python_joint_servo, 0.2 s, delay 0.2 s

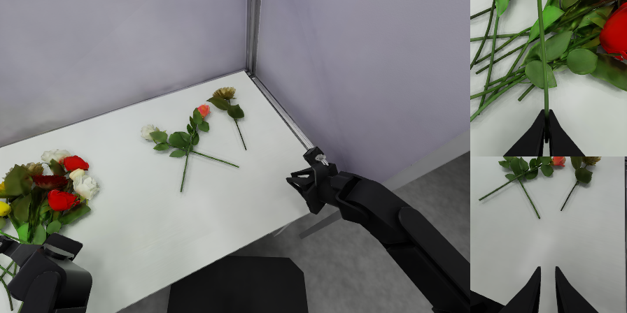R joints 5 32 25 -113 -27 14 43, 433 -116 131, 53 56 -64, 72 -69 -1, 16. L joints -29 -11 13 113 23 61 -47, 252 446 54, 21 54 -82, 93 -37 0, 4. Torso joints 32. Base. Camera 220 26 606, 50 1 -87, 3 -100 1
right.servo_j([0.087, 0.562, 0.440, -1.971, -0.477, 0.239, 0.744])
right.gripper.move(0.016)
left.servo_j([-0.513, -0.191, 0.226, 1.973, 0.399, 1.062, -0.814])
left.gripper.move(0.004)
torso.move(0.032)
base.move(0.000, 0.000, 0.000)

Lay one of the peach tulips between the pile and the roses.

left.servo_j([-0.522, -0.191, 0.216, 2.009, 0.376, 1.076, -0.821])
left.gripper.move(0.000)
